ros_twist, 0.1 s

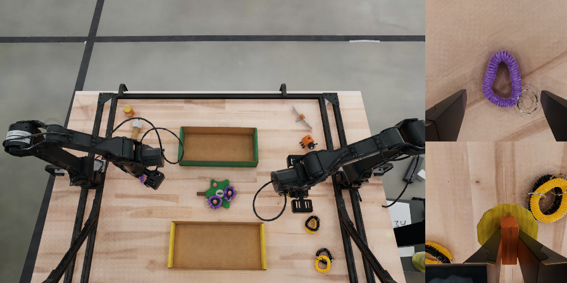R -47 -258 81, 1 1 -100, 100 -1 1, 12. L 14 275 32, 0 -1 -100, -51 -86 1, 64. Camera -301 6 1047, 41 1 -91, 0 -100 -1

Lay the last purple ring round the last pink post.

right_twist: {linear: {x: 0.000, y: 0.000, z: 0.000}, angular: {x: 0.00, y: 0.00, z: 0.00}}
right_gripper: {position: 0.000}
left_twist: {linear: {x: 0.001, y: -0.008, z: -0.048}, angular: {x: -0.03, y: 0.00, z: 0.00}}
left_gripper: {position: 0.063}
